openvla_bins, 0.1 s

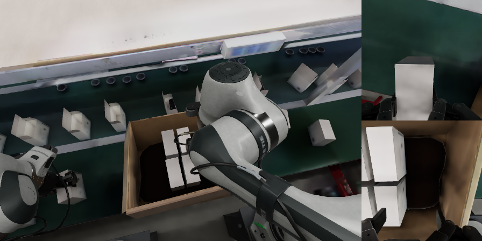R 90 110 597, 2 56 83, 99 -14 7, 81. L -408 239 629, 0 44 90, 91 -38 19, 49. Camera 852, 0 -45 -89

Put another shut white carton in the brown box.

135 123 128 128 129 130 228 133 123 123 128 128 128 140
